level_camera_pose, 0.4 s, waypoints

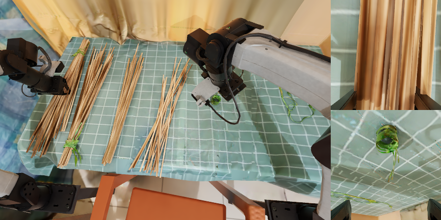R 181 445 303, 37 89 27, -57 -1 82, 75. L -443 528 348, 1 97 25, 100 1 -5, 47. Camera 564, -3 90 43, 100 4 0
R545611326537589527443499582075 L389632337501597525600501495047

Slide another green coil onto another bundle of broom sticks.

R545612326541587529441501581076 L389636337501597525600500497005
